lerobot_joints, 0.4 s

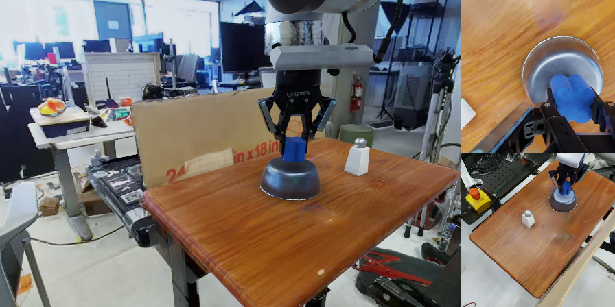R joints 21 25 -16 -117 8 141 32, 588 36 82, -1 0 -100, 54 84 -1, 38. Camera 265 417 245, 76 -56 -34, -59 -81 0
{"j1.pos": 20.6, "j2.pos": 25.3, "j3.pos": -15.8, "j4.pos": -117.1, "j5.pos": 8.0, "j6.pos": 141.1, "j7.pos": 31.7, "grip.pos": 43}

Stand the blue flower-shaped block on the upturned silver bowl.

{"j1.pos": 19.9, "j2.pos": 27.3, "j3.pos": -15.1, "j4.pos": -116.7, "j5.pos": 8.8, "j6.pos": 143.4, "j7.pos": 30.6, "grip.pos": 0}
